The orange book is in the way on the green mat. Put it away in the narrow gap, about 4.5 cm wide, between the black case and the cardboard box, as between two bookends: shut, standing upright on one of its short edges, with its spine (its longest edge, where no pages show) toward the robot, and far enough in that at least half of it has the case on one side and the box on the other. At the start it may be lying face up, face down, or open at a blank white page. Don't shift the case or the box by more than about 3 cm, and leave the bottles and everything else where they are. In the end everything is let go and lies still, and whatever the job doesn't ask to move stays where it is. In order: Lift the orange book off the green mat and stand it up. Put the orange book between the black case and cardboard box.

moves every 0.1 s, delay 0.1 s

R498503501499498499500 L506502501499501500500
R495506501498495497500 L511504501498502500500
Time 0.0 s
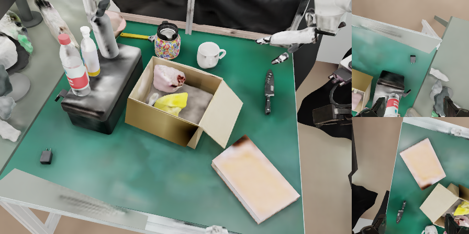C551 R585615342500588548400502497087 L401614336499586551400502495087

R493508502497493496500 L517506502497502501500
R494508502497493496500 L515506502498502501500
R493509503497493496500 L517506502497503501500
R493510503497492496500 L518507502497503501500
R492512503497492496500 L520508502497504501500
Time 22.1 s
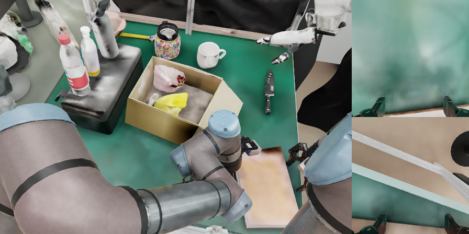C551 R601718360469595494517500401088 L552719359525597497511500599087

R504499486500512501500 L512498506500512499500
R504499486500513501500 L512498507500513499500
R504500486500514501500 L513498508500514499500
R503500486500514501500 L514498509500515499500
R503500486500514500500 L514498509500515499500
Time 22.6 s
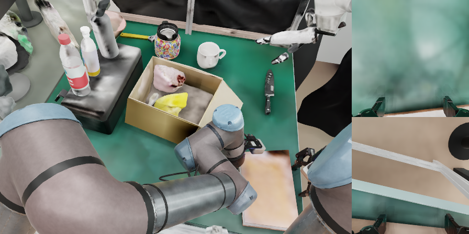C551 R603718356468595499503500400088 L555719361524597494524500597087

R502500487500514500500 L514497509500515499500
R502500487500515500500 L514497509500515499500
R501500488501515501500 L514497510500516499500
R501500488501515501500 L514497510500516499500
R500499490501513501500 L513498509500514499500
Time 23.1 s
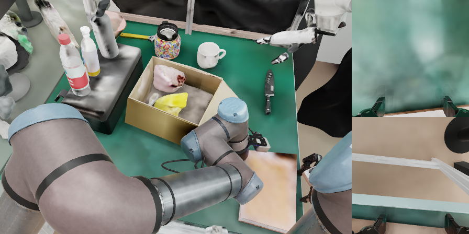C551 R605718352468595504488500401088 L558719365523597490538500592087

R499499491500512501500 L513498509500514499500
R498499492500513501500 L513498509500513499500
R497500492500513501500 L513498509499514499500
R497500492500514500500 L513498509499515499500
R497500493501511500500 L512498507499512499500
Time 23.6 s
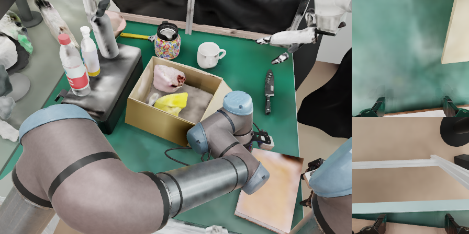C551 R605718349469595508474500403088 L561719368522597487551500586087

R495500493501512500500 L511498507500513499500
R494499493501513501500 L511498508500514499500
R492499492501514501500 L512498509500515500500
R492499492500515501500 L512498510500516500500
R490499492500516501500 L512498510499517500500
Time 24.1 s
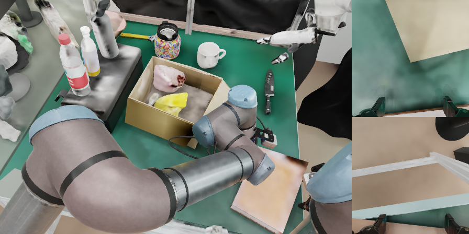C551 R605718347470595512461500408088 L563719372520597484562500578087

R489500491500517500500 L512498510499518499500
R487500491501518500500 L512498510499519499500
R488500493501515500500 L511498507499516499500
R488499493501515500500 L511498506500516499500
R487499493501515501500 L511498506500515499500
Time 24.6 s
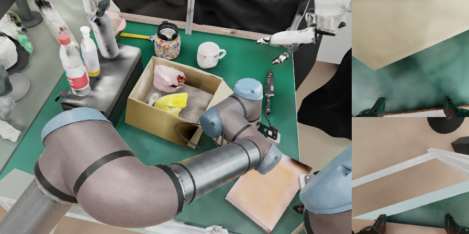C551 R602718344473595517445500416088 L566718376516597481575501566087

R487499493501515501500 L511499505500515499500
R487499494501514501500 L511499505499515499500
R488499495501512501500 L509499503499513500500
R489499496501511500500 L509499502499512500500
R489499497501510500500 L508499501499511500500
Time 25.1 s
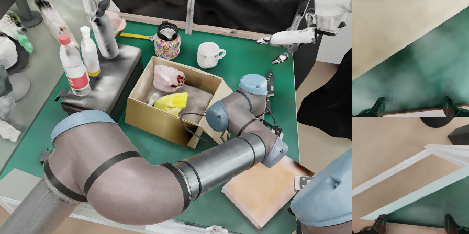C551 R599718342476595521433500425088 L568718378513597479584500554087

R490499497501509500500 L508499501500510499500
R490499498501508500500 L508499501500510499500
R490499498501508500500 L508499500500509499500
R491499499501507500500 L507499500500509500500
R491499499501507500500 L507499499499508500500
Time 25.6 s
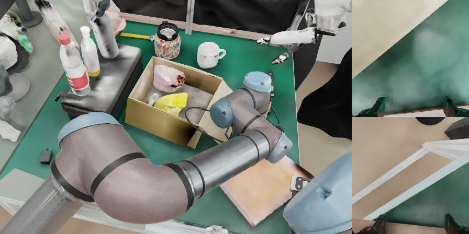C551 R597718340478595523426500432088 L569718380511597477589500546087

R492499499501506500500 L507499499499507500500
R492499499501505500500 L507499498499506500500
R493499499501504501500 L506499498499506500500
R493499500501504501500 L506499497500505500500
R494499500501504501500 L506499497500505500500
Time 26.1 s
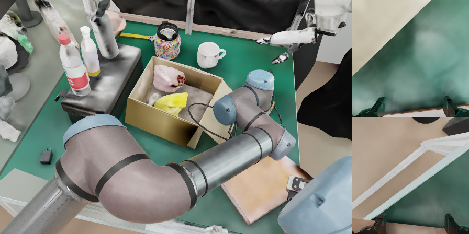C551 R595718339480595525422500437088 L570718381510597476592501540087

R494499500501504500500 L506499497500505500500
R494499500500504500500 L506499497500505499500
R494499500500504500500 L506500497499505499500
R494499500500504500500 L506500497499505499500
R494499500501504500500 L506500497499505500500
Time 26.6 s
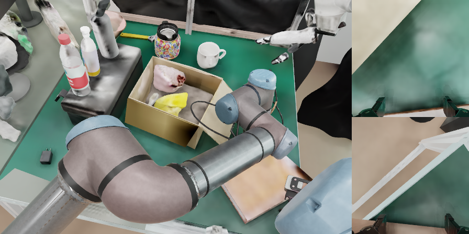C551 R594718339481595526419499441088 L571718382509597476593500536087

R494499500501503500500 L506499497499505500500
R495499500501503500500 L506499496499505500500
R496498501 L505499496499504500500
R496498501 L504499496
R497498502 L504500495
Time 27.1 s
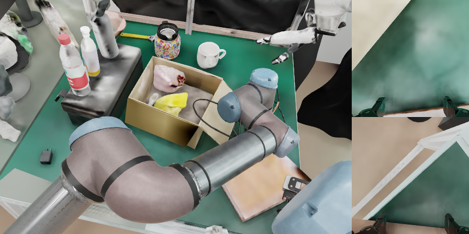C551 R593718339482595526417499444088 L571718382508597476595500532087

R498499502 L504500495
R498499502 L504500495
R498499502 L504500495
R498499502 L504500495
R498499501 L504500495
R498499501 L503499495
R498499501 L503499495
R498496500 L503496495
R498493500 L502493496
R498487500 L502488495
R498483500 L502482495
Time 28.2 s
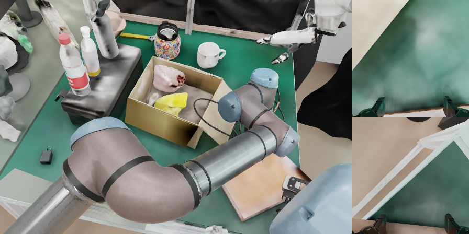C551 R593718338482595526417499445088 L571718382507597475595501531087

R497477500 L501475495
R497473500 L500470495
R495470499 L498467494
R494468499 L497465494
R493467499 L496465494
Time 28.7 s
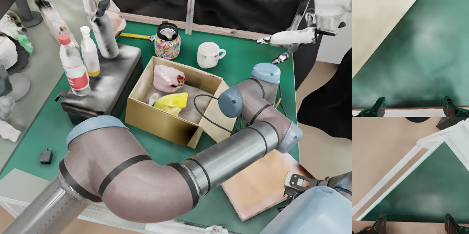C551 R592711338482595526417499445088 L571712382507597475595501530087

R492466499 L495465493
R491466498 L494465493
R490467497 L493465492
R489467497 L492465491
R488468496 L491466491
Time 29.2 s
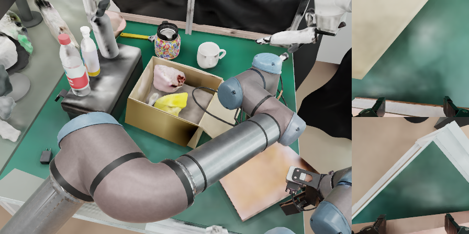C551 R590702337482595526417499445088 L568703381507597475595501530087

R488468496 L490466490
R487468495 L490467490
R488472496 L491471491
R489476496 L492475491
R492483498 L495482493
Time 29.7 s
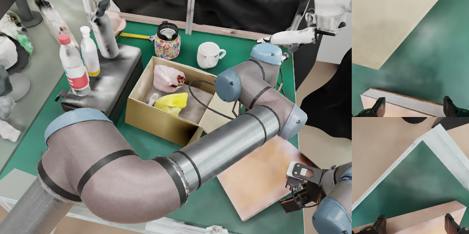C551 R586693335482595526417499445088 L565694379507597475595501530087

R495489499 L497487494
R497493500 L500491495
R498496501 L501494496
R499497501 L501495496
R499498501 L502496496
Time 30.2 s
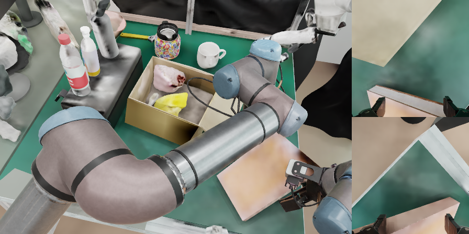C551 R585690334482595526417499445088 L564691378507597475595501530087

R499498502 L502496496
R499499502 L502496496
R497495501 L500493495
R495492500 L498490494
R491485497 L494483492
R487480496 L490478490
R484476494 L487474489
R481474493 L484472488
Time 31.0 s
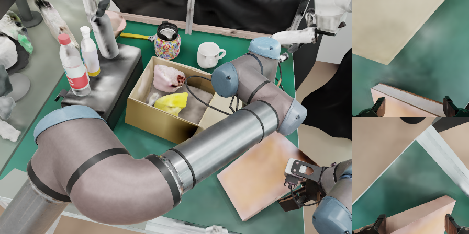C551 R583687334482595526417499445088 L562688377507597475595501531087

R479473492 L482472487
R478473491 L480472486
R477474490 L479473485
R476476490501500499500 L478475484500500499500
R479481491502500498500 L481480486501500497500
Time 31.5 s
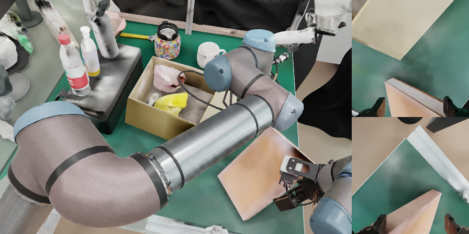C551 R577680331482595526417499445088 L556680375507597475595501530087

R483486493502500497500 L485485488501500496500
R487490495503499496500 L489489490502500496500
R490493496503499496500 L493491492502500496500
R491496497502499496500 L494493493502501496500
R492497497502500496500 L496494493501501496500
